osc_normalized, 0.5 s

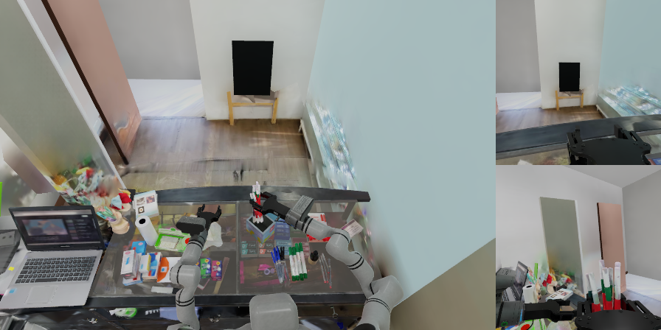R 488 33 270, 59 80 -8, 80 -59 -7, 47. L 524 224 153, 94 -15 -29, -15 -99 2, 62. Camera -98 77 1091, 68 -1 -73, -1 -100 0

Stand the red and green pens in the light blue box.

[0.047, -0.028, -0.029, 0.068, -0.129, 0.043, 0.92, 0.000, 0.000, 0.000, 0.000, 0.000, 0.000, -1.00]
